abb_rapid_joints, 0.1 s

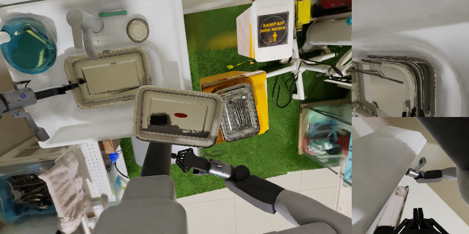R joints 27 82 -115 -117 -102 48 -37, 132 -95 88, 41 91 0, -65 29 70, 0. L joints -90 57 128 -75 54 -50 13, 408 254 -8, 2 -55 -83, -2 83 -55, 23. Camera 508 -149 747, -33 4 -94, -10 -99 -1
T_ROB_R: MoveAbsJ [27.0,82.2,-115.4,-117.4,-102.0,48.4,-36.9], vmax, fine, tool0;
T_ROB_R: g_MoveTo 0.0;
T_ROB_L: MoveAbsJ [-90.0,56.6,128.5,-74.8,53.7,-50.3,13.3], vmax, fine, tool0;
T_ROB_L: g_MoveTo 22.8;

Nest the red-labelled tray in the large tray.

T_ROB_L: MoveAbsJ [-94.0,59.7,128.3,-77.0,53.7,-53.8,11.9], vmax, fine, tool0;
T_ROB_L: g_MoveTo 24.2;
